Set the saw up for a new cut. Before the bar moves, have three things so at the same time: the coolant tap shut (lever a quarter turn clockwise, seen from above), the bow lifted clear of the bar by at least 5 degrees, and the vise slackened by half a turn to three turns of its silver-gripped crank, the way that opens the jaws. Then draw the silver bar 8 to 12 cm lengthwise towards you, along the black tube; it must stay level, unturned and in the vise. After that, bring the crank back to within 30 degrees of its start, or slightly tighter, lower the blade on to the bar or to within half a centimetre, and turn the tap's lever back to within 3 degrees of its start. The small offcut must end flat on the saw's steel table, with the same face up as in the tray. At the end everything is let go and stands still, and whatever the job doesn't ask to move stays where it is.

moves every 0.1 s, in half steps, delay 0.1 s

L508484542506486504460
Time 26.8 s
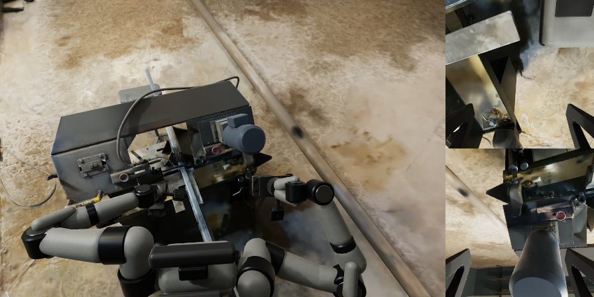C557 R544708352492582556400497492089e592705270 L441763350502600501504500400089e387676296

L507472591513470511460
L516462607518466505460
L517464593516466499460
L508468581516466493462
L502474570517468487478e507530522
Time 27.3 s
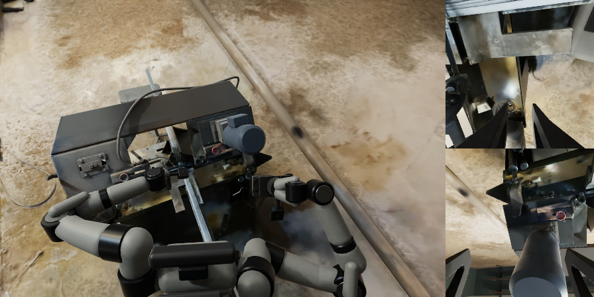C557 R544708352492582556400497492089e592705270 L443753370498599513528513405013e391682307

L493476558517470481500e496530504
L483472555517472479500
L474474545517474479500
L468480532515474479500
L461480524515476477500
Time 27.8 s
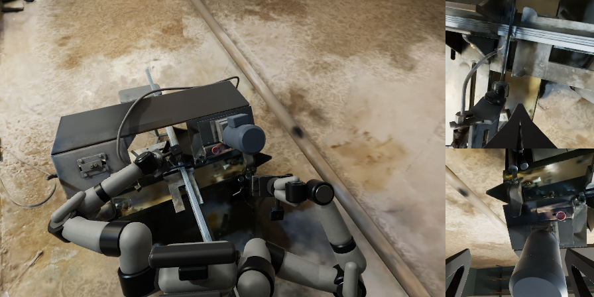C557 R544708352492582556400497492089e592705270 L442743387512594531553521418000e390691307

L455482522515476475500e474528459
L439484515517482475500e465504438
L425478516521486475500
L400486507520498495500
L402502491516512507500
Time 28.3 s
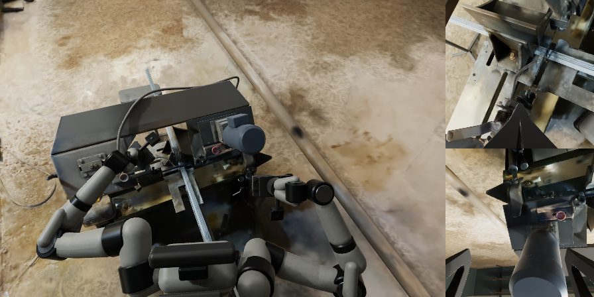C557 R544708352492582556400497492089e592705270 L428732394526581553569522431000e383694295

L415510487505518522500e487374449
L430524490496520534500e509358484
L432510498494518540500e510426501
L435488515500520538500
L448510507494518534500
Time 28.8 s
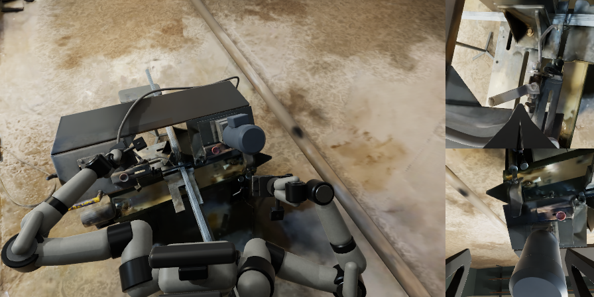C557 R544708352492582556400497492089e592705270 L414731393521583552551536422000e380672286

L446518505488518533500e507490514
L464506508495510520500e503494510
L478510503498500508500
L490508499
L492498504
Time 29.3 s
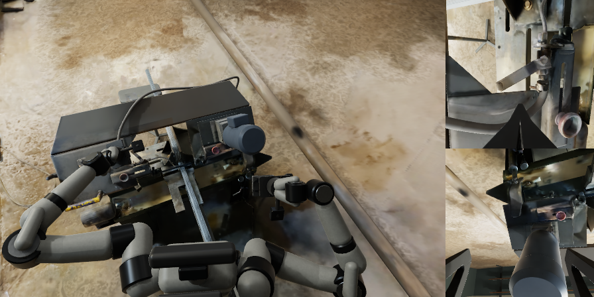C557 R544708352492582556400497492089e592705270 L406733394511588546533540415000e382670288

L492496506
L492496506
L494494504
L494500502
L496500502
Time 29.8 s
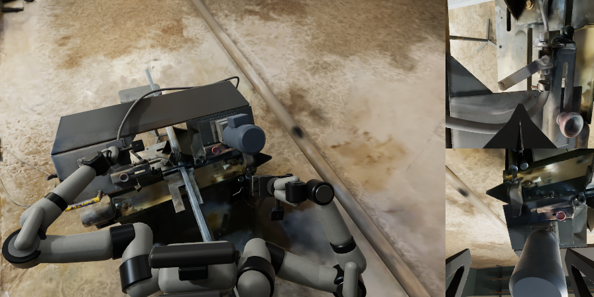C557 R544708352492582556400497492089e592705270 L406733394511588547533541415000e382670288

L496498502
hold
hold
hold
hold
R503518510495506514460 L500520502
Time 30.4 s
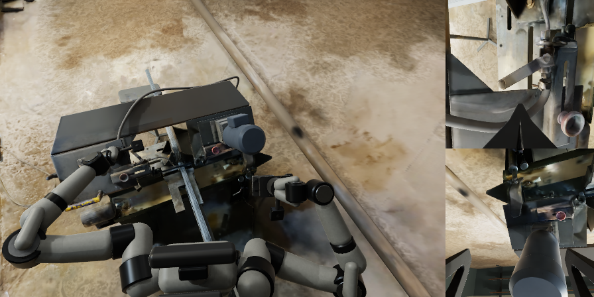C557 R544708352492582556400497492089e592706270 L406733394510588547533541415000e382670288

R507536520492514530460 L500540502
R509548524490518536472 L498560496
R509546524490518536492 L500568492494500496500
R507546524490518536500e489542487 L502544498
R505546524492518536500e487548489 L502526500
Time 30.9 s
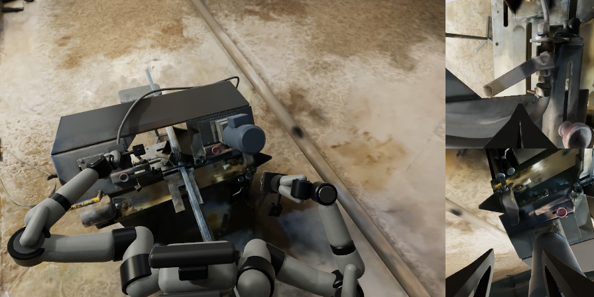C557 R545717357478583552404472505045e591710267 L405742395509588547533542415000e382673290

R502532528496520534500 L504512502
R502530530496520534500 L502504504
R501544528492520534500 L503502510
R501546526492520534500 L505502516
R499546524492522534500e484540491 L509506523
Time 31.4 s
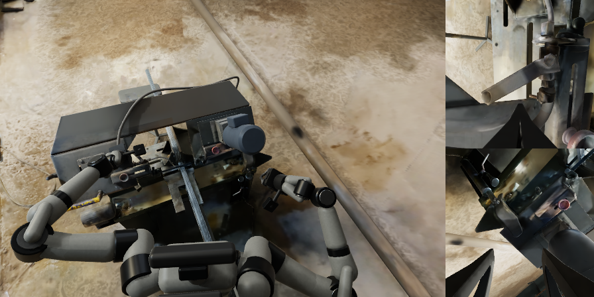C557 R546727364465578551417448522045e589717264 L404743397510588547533542415000e382672292

R497546524490522534500e482542493 L511510527
R495536528492522532500 L519512525
R496532530494522532500 L523510523
R493540526492522532500 L529510520
R493542524490524532500e482532495 L533508518
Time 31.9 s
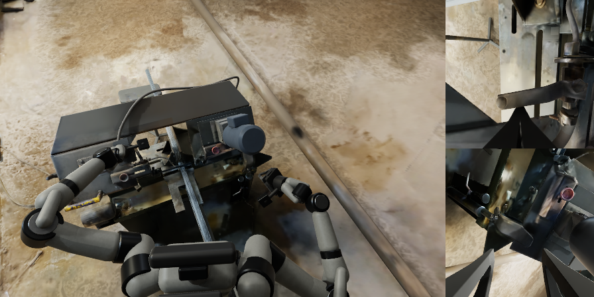C557 R545740371452570553444429543045e586725262 L407744404509588547533542416000e387669301

R491544522490524532500e478536495 L537508514
R489536523492522530500 L540508510
R489532527492522530500 L540508502
R489536525490524530500 L540508498
R489536525490526530500e480530501 L536508492
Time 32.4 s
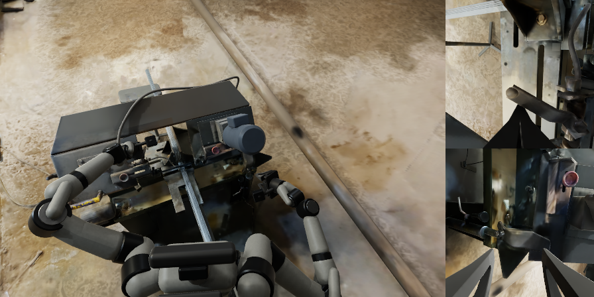C557 R542752377445561557476423560045e583731261 L414744408509587548533543416000e391667306

R487534525490524530500e476534503 L533508488
R483530523490524530500 L529510486
R487528525491526528500 L527512485
R483530523491526528500 L519512487
R481528523491524528500 L515512489
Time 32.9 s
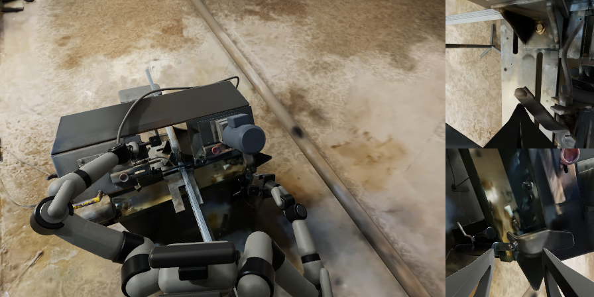C557 R539762381444555562507428569045e579736262 L418743408508587549534544417000e392667307

R481526521491524528500 L502504492
R481526523489526527500 L490494497
R479526521489528527500 L482480499
R479524521489528525500 L480470499
R479524519489528525500 L482446505
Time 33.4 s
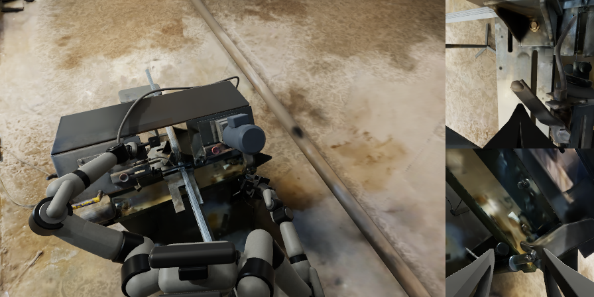C557 R532772386447549569542444572045e572743263 L417743406510588546533540415000e391666306

R477520519489528523500 L488428505
R475518517487530523500 L488440493511508487540
R473514515487530523500 L487460479519516473540
R471512512487530521500 L476478457522522469540
R471512512487530521500 L469484446521526473521e444688387
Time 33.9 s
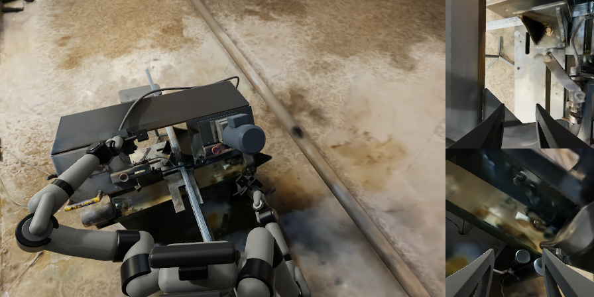C557 R527779389454548575567463565045e564750264 L412729407518583553532546417030e386667297

R469510512487530521500 L448478431527520483508e487754375
R471510510485530519500 L415500405526510495500
R470508508483530517500 L414528383522504501500e559702373
R470506508483530517500 L408530381520496503500e574650384
R468504508483530517500 L426540386516496505500
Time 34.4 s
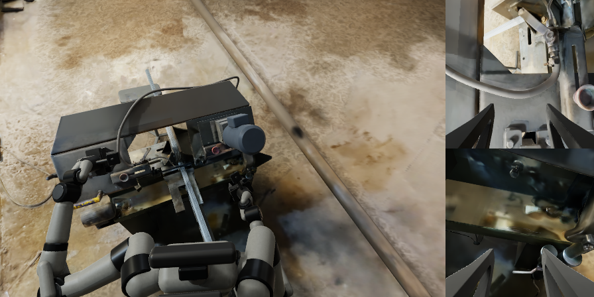C557 R518785390467555577588488546045e550756268 L393727385532568566522563425050e386718265

R470506508483530517500 L424534390518494509500
R482500507491518512500e469508520 L422544392516490509500
R496500506498506504500e499500512 L418552391516488509500e585568444
L417560397516486509500e586566465
R504502500 L417566403518482509500
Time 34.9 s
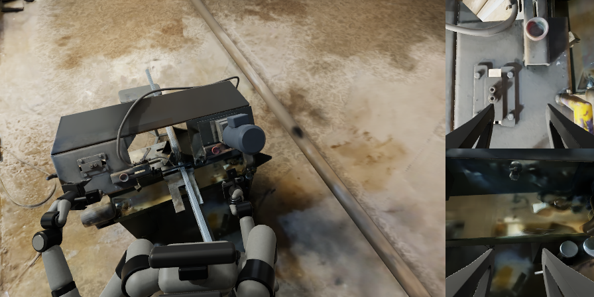C557 R512785391473558577594501533045e540759271 L374736358521559578518576438050e404736246

L420572416518482509500
L422582420516482509500e556540505
L453556451508488504500e537532516
L487512489506494498500
L505482512
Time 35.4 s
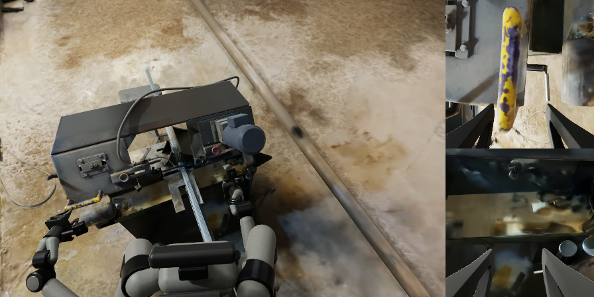C557 R512785391473558577595501533045e540759271 L356754339506552585522583448050e417745244

L506484508
L504490506
L506490506
L504492504
L502494502
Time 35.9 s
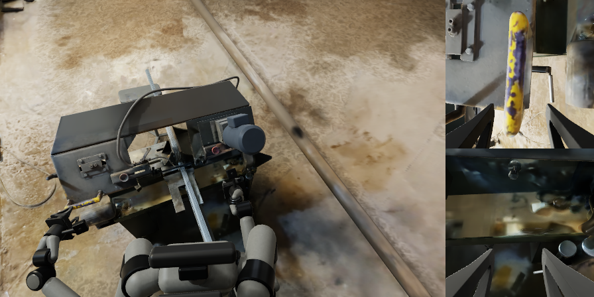C557 R512785391473558577595501533045e540759271 L357753340506550586520584449050e417746245

hold
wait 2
L508510528
L515520557500502502500
L515524559
L504518540e504516534
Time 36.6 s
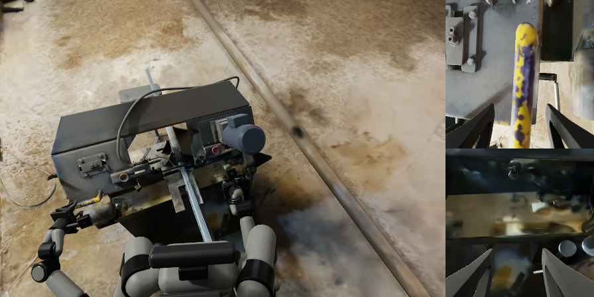C557 R512785391473558577595501533045e540759271 L359754348508549587519585450050e417746247

L499512518500498500495e507512522
L500510506500498498495
L498510496498498500492
L498512494498498500492
L496512494496498500492
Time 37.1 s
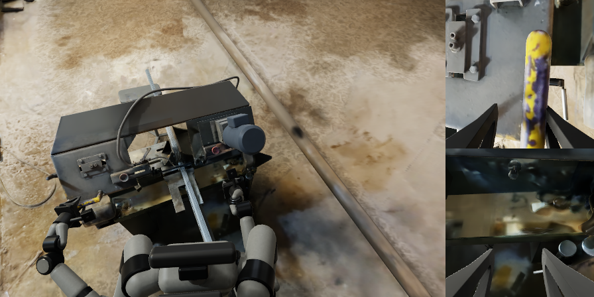C557 R512785391473558577595501533045e540759271 L360754353507548587519585452041e417748252

L496512496496498500492
L498508498498500500492
L500504498500500500492
L500502498500500500492
L500500500500500500492
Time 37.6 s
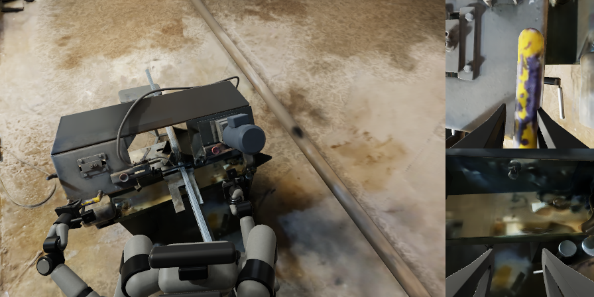C557 R512785391473558577595501533045e540759272 L360756352507549587519585450027e417748251

L500498502500500500492
L500496502502500500492
L500498502502500500495
L498496502502500500495
L500488506500500502506
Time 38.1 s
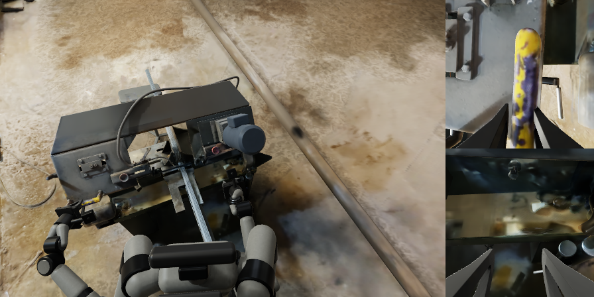C557 R512785391473558577595501533045e540759272 L360756352507550586519584450022e417748251

L500482508
L499466510500500504500
L499448512500498506500
L503418514499500510500
Re514498507 L509396515503500512500
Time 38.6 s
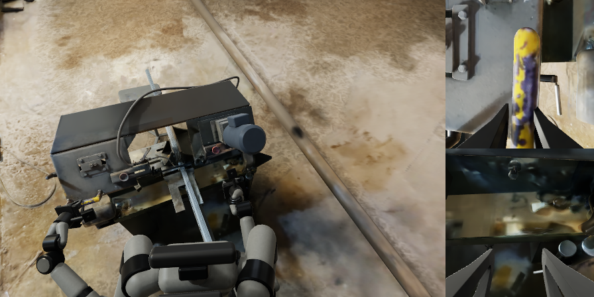C557 R512785391473558577595500533045e540759272 L360755352506553584518583447022e417748251

Re516496507 L513378517505502514500
L517374519505500514500
L521370521503500516500
L525366523503500516500
L531360524503502516500
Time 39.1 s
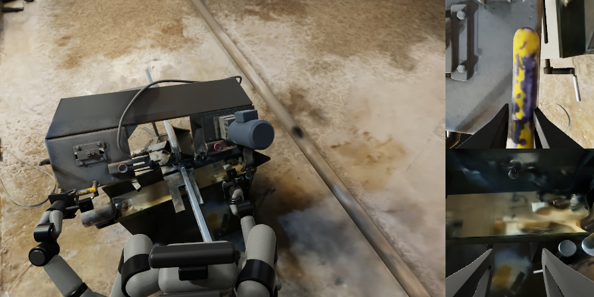C557 R512785391473559576595500533045e542759272 L363733353500558582510581442022e413745252

L533358524505502516500
L537364524505502516500
L537372522505502516500
L537384522505502514500e443444513
Re514496507 L535394520505502514500e444438505
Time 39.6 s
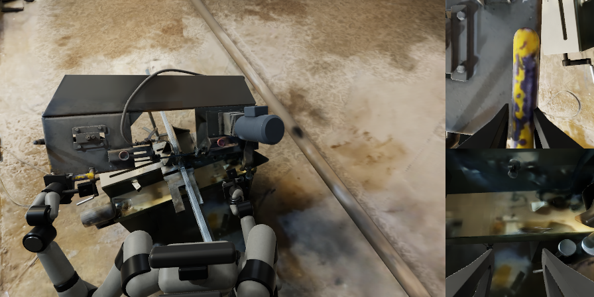C557 R512785391473559576595500533045e542759272 L372704356493562578500579438022e403738258

Re516496507 L529414518505502512500
L525432515503502510500
L517454511502500506500e474460497
L514464509e477460487
L508482504506502502527
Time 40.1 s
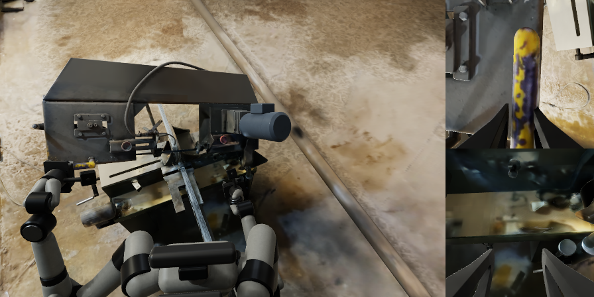C557 R513785391473559576595501533045e544758273 L378689359489561578493578438022e394727259

L498502500504502498527
L498498466498500496517
L499478438e510494466
Re514496507 L433482444506488496500e508494464
Re516496507 L372504467508480496500
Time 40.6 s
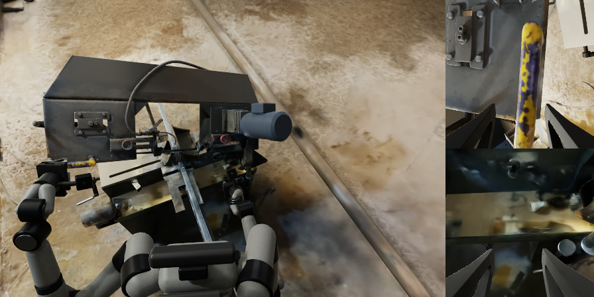C557 R513785391474559576595500532045e544758273 L377681352488555582492582444048e394726256

L351542480506478496500
L361562483504480500500
R509528524492498498512 L390614496492484500500
R517554551484496495512 L416640502486486499500
R521562565480496495506 L445658513480490497500
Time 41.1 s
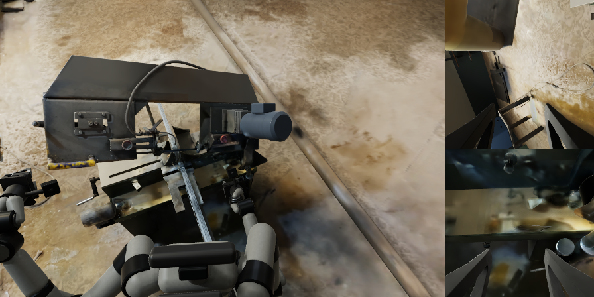C557 R514790393475562574594499533053e546757277 L346694350475552582500585447048e396728253

R520550569484496495500 L457660516480490495500e518532501
R512548571488496497500 L469660520480490493500e517534511
R504548570490496497500 L479652525482490491500
R488538573 L484644529480488491500
R478530577 L486650529479488489500
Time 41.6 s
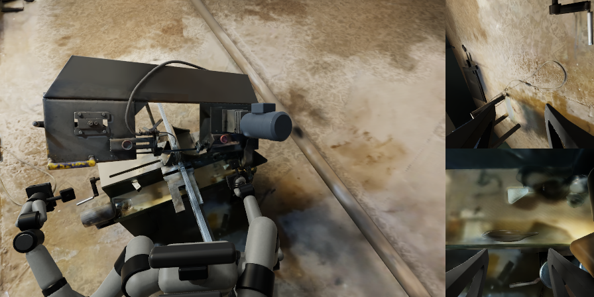C557 R520807410477573564594499535056e545754297 L338734357472566570510574434048e399734253

R468520570 L491654526477490489500
R473512565 L491650526477490489500e488504535
R477500565 L496646530477490489500e486502545
R477496565 L496642530479488489500
R482492567 L499640526476486491500
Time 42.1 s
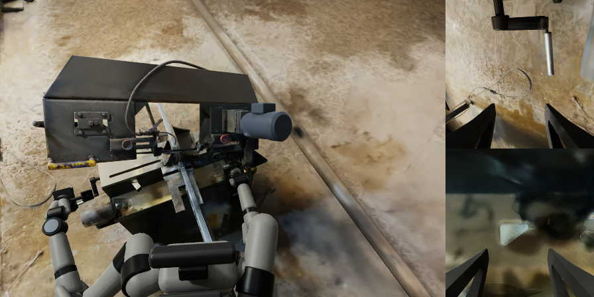C557 R515813423476574563593499536056e538748313 L338771364475580555522560423048e396734259

R482492567 L501640524476486493500
R484488543 L497574516486492497500
R487484519 L490510505
R494492506 L486488501
L496502496
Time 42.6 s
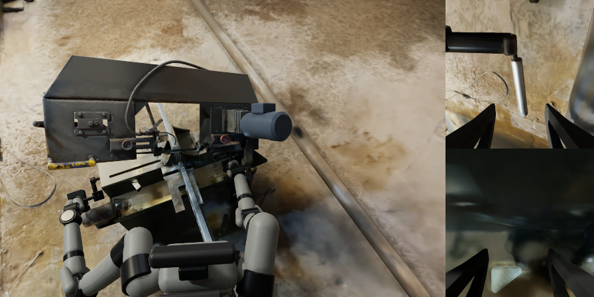C557 R512813435476573564593499536056e531738327 L338796369476588541532547418048e393733271

L498508492
L500506494
L500504496
L500504496
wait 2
R492508494500494500500
R485516487500490502500
R489522487500492500500
R497528488
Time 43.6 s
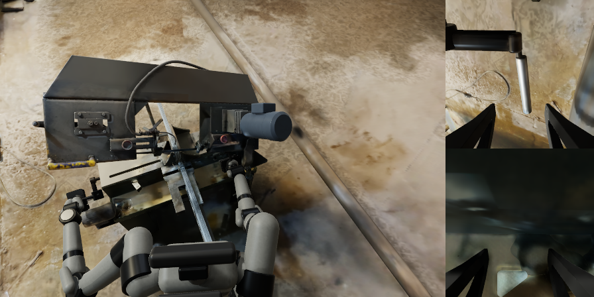C557 R510813435472571564592501539056e531738327 L338796369476588541532547418048e393733272

R501526484
R499516486
R498506494
R501510490
R501514486
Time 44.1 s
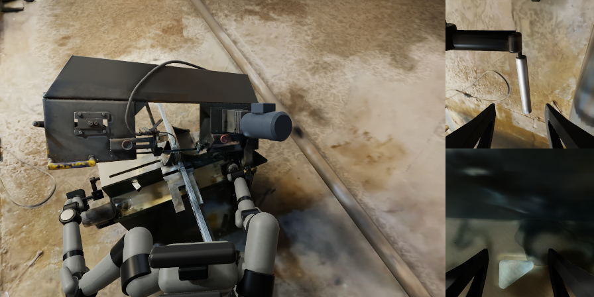C557 R510817432472572563592501540056e531739326 L338796369476588541532547418048e393733272

R501514486
R503516486
R503518482
R503520482
R503522482
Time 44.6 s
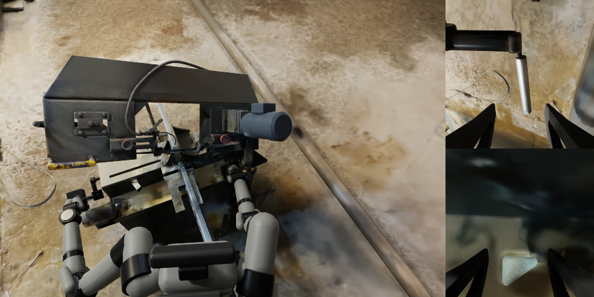C557 R510818431471571564591501541056e532741324 L338796369476588541532547418048e393733272

R503520484
R503520484
R503520484
R503518484
R503518484
R503518486
R503516486
R503516486
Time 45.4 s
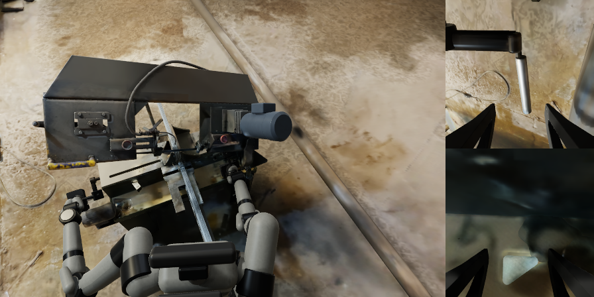C557 R510818431471570565591500541056e532741324 L338796369476588541532547418048e393733272

R503516486496500500494
R503516488496500500494
R503516488496500500489
R501516488494502500492
R499516488494500500495
R497516486
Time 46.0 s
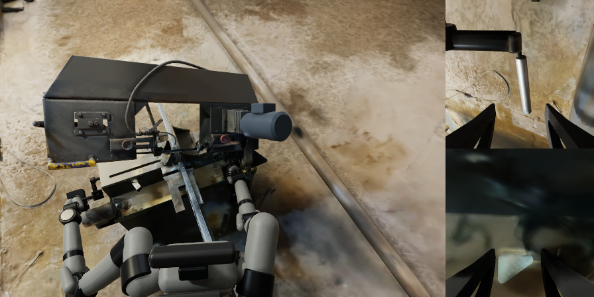C557 R511818431472570566592499540043e532741324 L338796369476588541532547418048e393733272

R499516486
R497516486
R497516486
R495516486
R495516486
R495516486
R497516486
R497516486
R495516486
R495516486
R495516486494500500494
R497516486494500500494
R497516486496500500488
R497512488496500502488
R497512488496500502488
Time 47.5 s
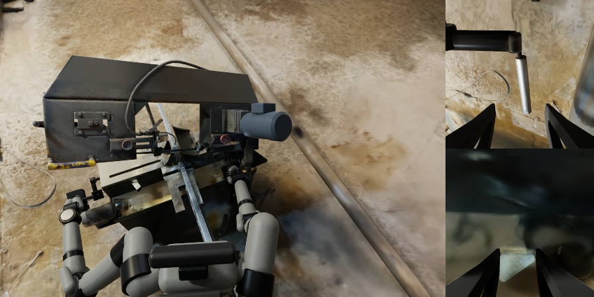C557 R511818431472570565592499540033e532741323 L338796369476588541532547418048e393733272

R500500500500500500500
R500500500
hold
R500500502500500500514
hold
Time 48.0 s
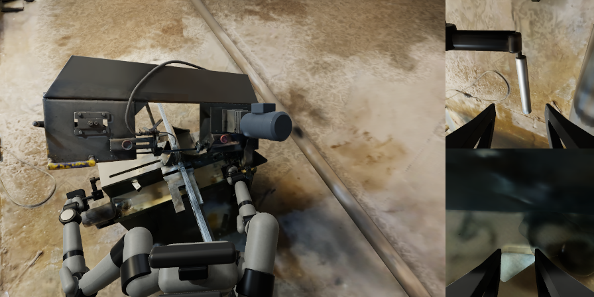C557 R510818430472570565592500540032e533742322 L338796369476588541532547418048e393733272

R502500502500500500496e500498502
R506500506500500498489e498494508
R500500502500500500494
R498498500
hold
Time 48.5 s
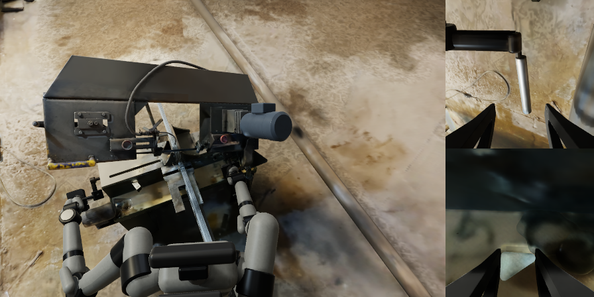C557 R511818430472570566592499540032e533743322 L338796369476588541532547418048e393733272

R500498500500500500494
R500498502500500500494
R500498502500500500494
R498498502500500500504
hold
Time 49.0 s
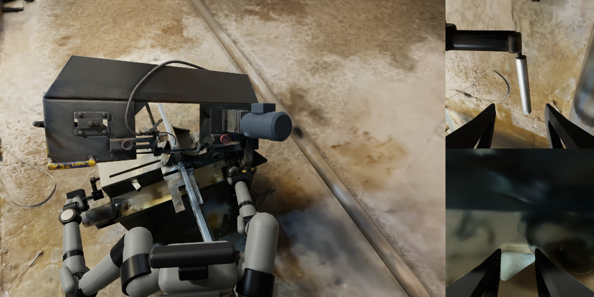C557 R511818430472570566592499540031e534743320 L338796369476588541532547418048e393733272

R507482484
R512466467
R519468447498500500500
R527474439
R518482457
R517468449500500496500
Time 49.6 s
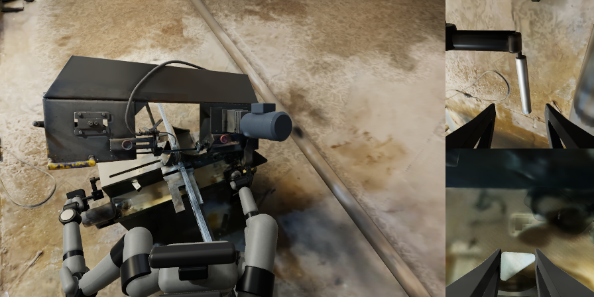C557 R513813419471572563592501540031e541750307 L338796369476588541532547418048e393733272

R518446433
R506418432506498500500
R492418433
R473412442504496500500
R462402454506494500500
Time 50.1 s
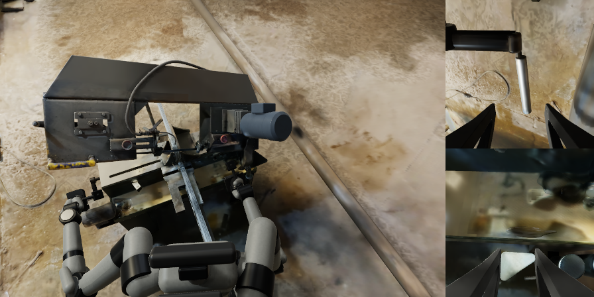C557 R513798401471573562591502541031e549754292 L338796369476588541532547418048e393733272

R446402459506492500500
R436406463506492500500
R433432474504492500500
R435450488502492500500
R434456496502492498500
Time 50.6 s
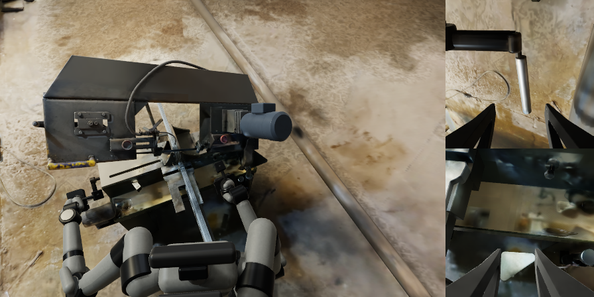C557 R499780390466573560588502548031e548755290 L338796369476588541532547418048e393733272

R460460508506496498500
R457470514506498498500
R445480511502496496500
R421476510500492500500
R453474516
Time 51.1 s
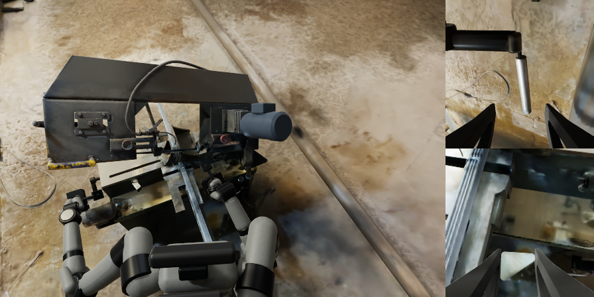C557 R484777388464575556585501553031e541755295 L338796369476588541532547418048e393733272

R455478518504496498500
R441484515502494496500
R423480512502492498500
R453476516
R453482520504498500500
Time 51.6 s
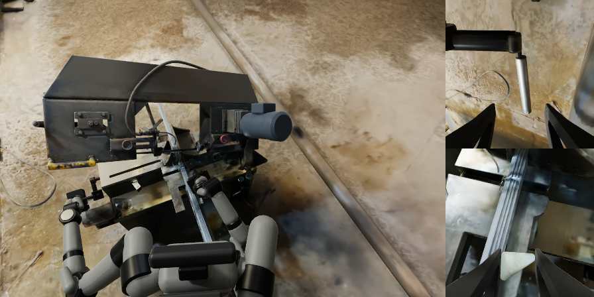C557 R470776389461576552581502558031e532753302 L338796369476588541532547418048e393733272

R441492521502496498500
R423488518502494498500
R428490526506496500500e443486523
R430496532506498502500e441486517
R447496521
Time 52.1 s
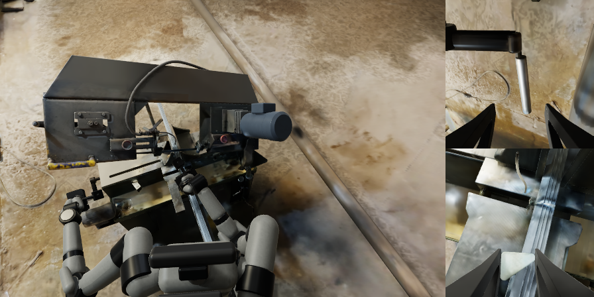C557 R456779392463578550580500560031e522751308 L338796369476588541532547418048e393733272

R445500517
R440508527506500502500
R451504521
R479498517506502500500
R497498516508502502500
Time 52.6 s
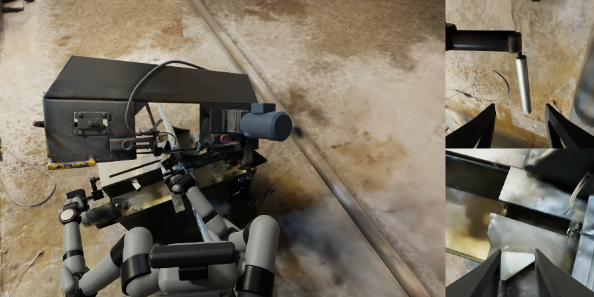C557 R444785394461579547579502562031e513749310 L338796369476588541532547418048e393733272

R504506506506502502500
R506506500e497510482
R508508498e497510480
R504508494
R500504498502500500514
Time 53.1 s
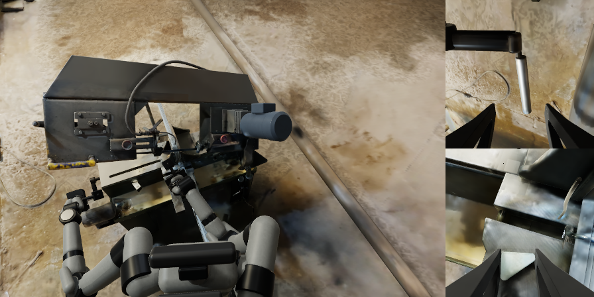C557 R444786395461577551580500561031e512750307 L338796369476588541532547418048e393733272

R502504498500498500514
R504504500500500500510
R506502504
R506502504
R506502504
R506482500
R508460496
